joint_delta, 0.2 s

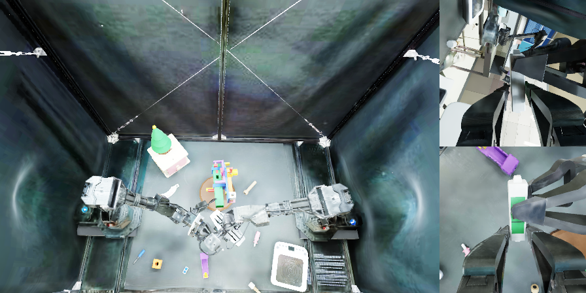R joints 8 11 -2 11 64 -41, -99 -7 188, -20 25 -95, 70 71 4, 17. L joints -1 8 48 34 -58 -127, -120 18 192, -50 -86 -7, 25 -22 94, 16. Camera -217 19 1256, 44 -1 -90, 1 -100 2

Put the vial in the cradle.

R499500502501498500483 L499499503495497505495
